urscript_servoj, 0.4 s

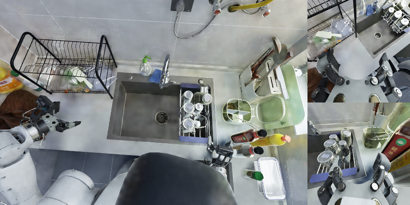R joints -126 -50 84 -129 -62 27 -5, 360 -269 102, 99 3 -17, 3 -100 2, 97. L joints 123 -65 -165 -129 -4 -40 -81, 250 445 256, 75 -32 -58, -37 -93 3, 121. Camera 185 38 931, 31 9 -95, 28 -96 0
servoj([-2.1985, -0.8689, 1.4611, -2.2597, -1.0783, 0.4751, -0.0885]) # right
rq_move(51) # right
servoj([2.1381, -1.1372, -2.8712, -2.2532, -0.0700, -0.6903, -1.4084]) # left
rq_move(0) # left

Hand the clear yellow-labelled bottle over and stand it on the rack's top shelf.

servoj([-2.3864, -0.9097, 1.4873, -2.2292, -1.0756, 0.4496, -0.2910]) # right
rq_move(52) # right
